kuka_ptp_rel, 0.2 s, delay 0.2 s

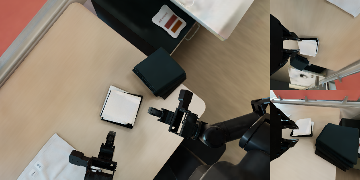R joints 30 -38 45 -133 -95 -38 -50, 241 -128 131, 55 17 -82, -78 -25 -57, 39. L joints -2 49 -40 -120 126 17 52, 321 74 165, 24 -52 -82, 34 -74 58, 35. Camera 341 -105 1137, 3 -5 -100, -78 -62 1

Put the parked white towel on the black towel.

END
